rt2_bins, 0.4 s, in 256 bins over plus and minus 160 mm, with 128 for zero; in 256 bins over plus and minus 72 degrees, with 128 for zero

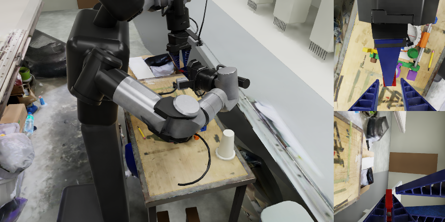R 300 60 297, -48 84 -25, -12 22 97, 8. L 299 61 315, 11 -22 -97, -86 -51 2, 32. Camera 113 -981 905, 9 78 -62, 99 -12 0

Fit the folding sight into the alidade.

0 128 128 128 128 128 128 255 124 134 157 128 128 128 175
